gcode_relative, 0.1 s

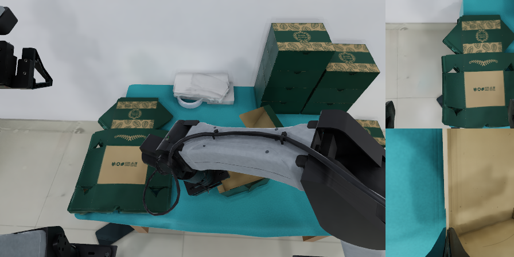R 202 -24 51, 23 -34 -91, 33 -86 40, 1. L 274 350 319, 46 -2 -89, 0 -100 3, 98. Camera -22 6 623, 55 5 -83, 5 -100 -3

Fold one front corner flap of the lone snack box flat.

T1 G91 G1 X1.8 Y3.0 Z-0.9 A-1.2 B-0.2 C-4.1 S0.0
